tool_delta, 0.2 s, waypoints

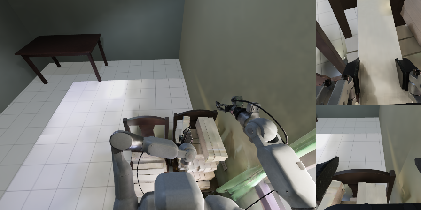R 383 596 560, -3 44 90, 100 1 3, 100. L 185 915 515, 13 70 70, 98 -1 -18, 37. Camera 1485, -1 74 67, 100 2 0

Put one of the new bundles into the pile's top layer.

R500500500500500500500 L487501508500499501463
